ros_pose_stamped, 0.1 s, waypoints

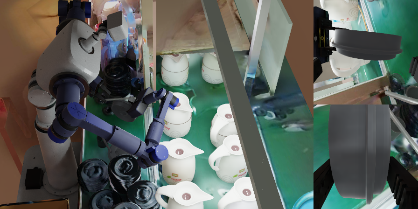R 251 14 149, -51 43 -75, 48 86 16, 42. L 124 102 153, 72 -56 -40, -32 25 -92, 81. Camera 271 -1568 1774, 5 70 -71, 100 -7 0
right_pose: {position: {x: 0.2508, y: 0.0139, z: 0.1492}, orientation: {x: -0.207, y: -0.911, z: -0.162, w: 0.318}}
right_gripper: {position: 0.0420}
left_pose: {position: {x: 0.1245, y: 0.1024, z: 0.1531}, orientation: {x: -0.366, y: 0.753, z: -0.491, w: 0.240}}
left_gripper: {position: 0.0809}

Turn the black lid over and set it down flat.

right_pose: {position: {x: 0.2494, y: 0.0146, z: 0.1487}, orientation: {x: -0.473, y: -0.804, z: -0.059, w: 0.356}}
right_gripper: {position: 0.0000}
left_pose: {position: {x: 0.1239, y: 0.1022, z: 0.1534}, orientation: {x: -0.369, y: 0.751, z: -0.493, w: 0.237}}
left_gripper: {position: 0.0820}
